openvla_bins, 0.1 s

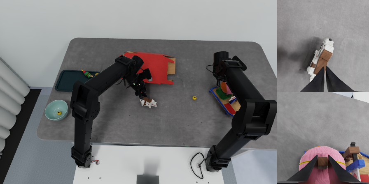R 488 -65 863, 72 11 68, 36 79 -50, 13. L 35 18 889, 48 58 65, 15 68 -72, 0. Camera 872, -1 -53 -85

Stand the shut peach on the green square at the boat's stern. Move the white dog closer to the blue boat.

128 130 130 128 128 127 0 128 128 128 128 128 128 0
